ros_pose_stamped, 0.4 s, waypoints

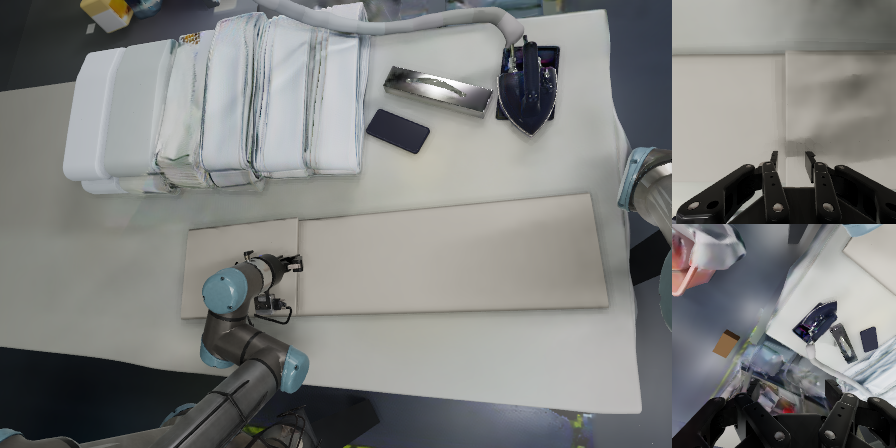R 380 -573 436, 49 2 -87, -3 100 0, 87. L 396 295 66, 33 -18 -93, 47 88 0, 40. Camera 0 5 1058, 38 13 -92, -45 -84 -31
right_pose: {position: {x: 0.3796, y: -0.5728, z: 0.4355}, orientation: {x: -0.016, y: 0.967, z: 0.004, w: 0.256}}
right_gripper: {position: 0.0875}
left_pose: {position: {x: 0.3960, y: 0.2949, z: 0.0656}, orientation: {x: 0.240, y: 0.952, z: -0.047, w: 0.184}}
left_gripper: {position: 0.0404}

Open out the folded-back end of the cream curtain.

left_pose: {position: {x: 0.3925, y: 0.2979, z: 0.0544}, orientation: {x: 0.240, y: 0.946, z: -0.054, w: 0.210}}
left_gripper: {position: 0.0405}
